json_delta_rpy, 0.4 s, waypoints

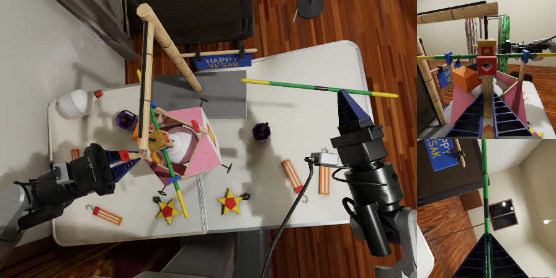R 441 -381 341, 94 34 6, 3 -25 97, 7. L 310 77 364, 35 -94 1, -94 -35 -1, 14. Camera 284 -201 903, 11 19 -98, 0 -98 -19

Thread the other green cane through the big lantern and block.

{"right": {"position": {"x": 11.8, "y": 35.1, "z": 42.0}, "rotation": {"roll": -8.7, "pitch": -7.1, "yaw": 14.1}, "grip": 0.00}, "left": {"position": {"x": 0.0, "y": 0.1, "z": 0.2}, "grip": 0.00}}
